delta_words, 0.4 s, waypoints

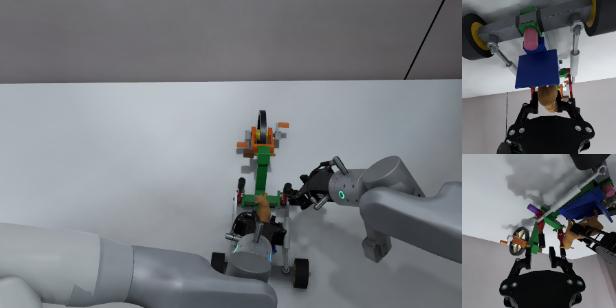R 125 896 374, -38 85 37, -72 -2 -70, 31. L 57 938 324, 15 77 62, -97 -2 26, 28. Camera 1052, 0 90 44, 100 0 0

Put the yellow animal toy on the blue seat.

R right 0 tipaway 0 open 1 L right 1 down 4 near 1 tipaway 0 close 28
